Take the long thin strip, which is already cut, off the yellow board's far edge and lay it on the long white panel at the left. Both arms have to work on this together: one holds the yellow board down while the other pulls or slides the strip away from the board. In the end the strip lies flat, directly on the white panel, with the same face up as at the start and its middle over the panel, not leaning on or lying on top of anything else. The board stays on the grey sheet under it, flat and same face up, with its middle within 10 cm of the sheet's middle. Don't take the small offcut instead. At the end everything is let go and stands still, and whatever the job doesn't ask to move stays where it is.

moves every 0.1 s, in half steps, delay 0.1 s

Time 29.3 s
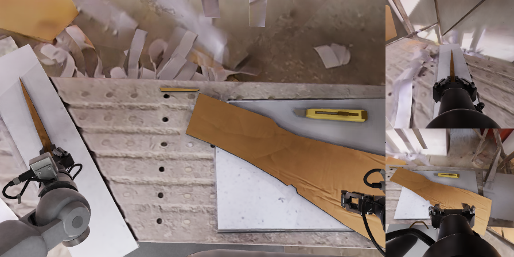C574 R593759290500592538600499503086e646628218 L417781318464571561588505547014e386685216

L503512492
L505514489
L500500500500500500490
hold
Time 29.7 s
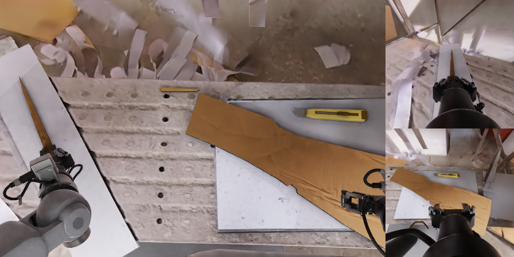C574 R593759290500592538600499503086e646628218 L417781318464570561588504547014e387686216

hold
hold
hold
L502498500
L502496500
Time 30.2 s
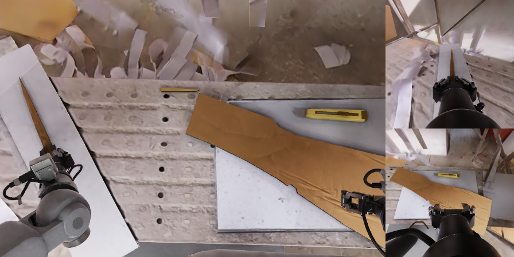C574 R593759290500592538600499503086e646628218 L417781318464571561588504547014e387685216

L500496500500500500522
L500498500502500500522
L498498500502500500517
L500500500500500500505
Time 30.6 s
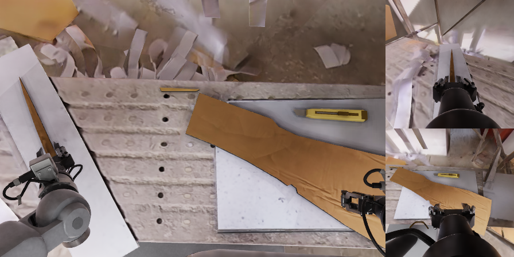C574 R593759290500592538600499503086e646628218 L417781318465571561588504547034e386685216

hold
hold
hold
L500488500500500500509
L500476500500500500509
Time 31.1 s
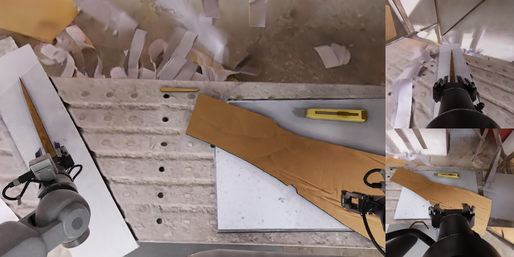C574 R593759290500592538600499503086e646628218 L417781318465571561588504547036e386685216

L498456502500500502528
L500444500500500500524
L503436504502500500537
L500434502502500500526
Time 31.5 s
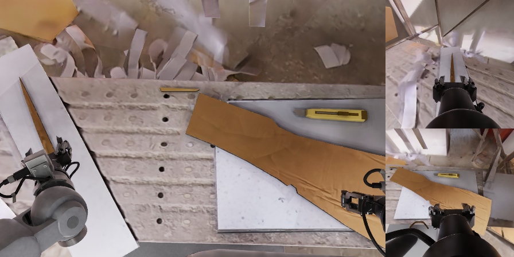C574 R593759290500592538600499503086e646628218 L417770318464571561588505547072e383680216

L502444502500502500515
L500452502
L502474502e497494492
L500490500e503502490
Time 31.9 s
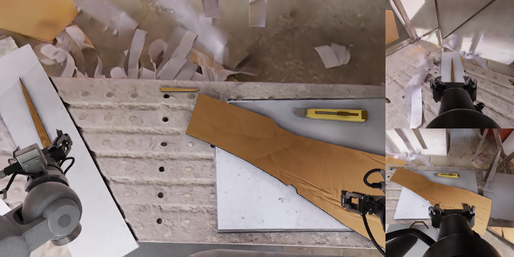C574 R593759290500592538600499503087e646628218 L417762318464571561588505547087e380676217

hold
hold
hold
hold
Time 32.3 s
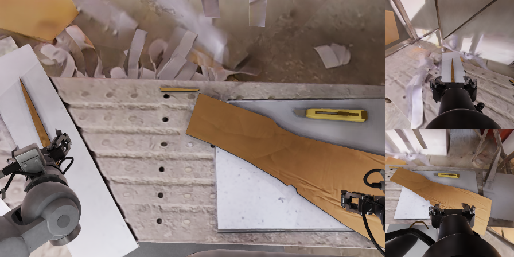C574 R593759290500592538600499503087e646628218 L417761318464571561588505547087e380676215

hold
hold
hold
hold
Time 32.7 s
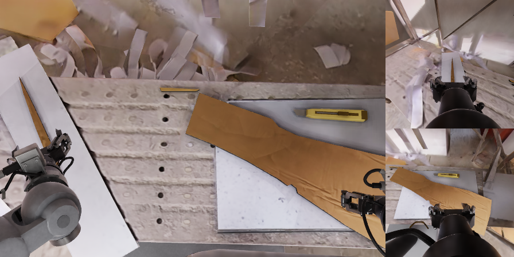C574 R593759290500592538600499503087e646628218 L417761318464571561588505547087e380676215

hold
hold
hold
hold
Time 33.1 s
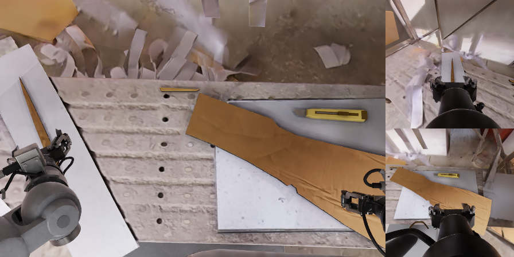C574 R593759290500592538600499503087e646628218 L417761318464571561588505547087e380676215

hold
hold
hold
hold
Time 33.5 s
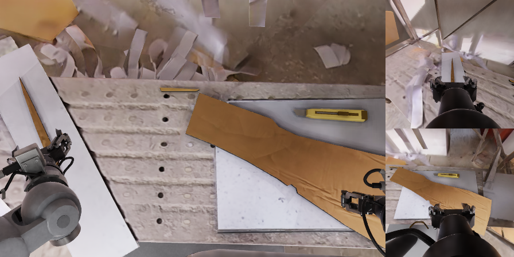C574 R593759290500592538600499503087e646628218 L417761318464571561588505547087e380676215

done
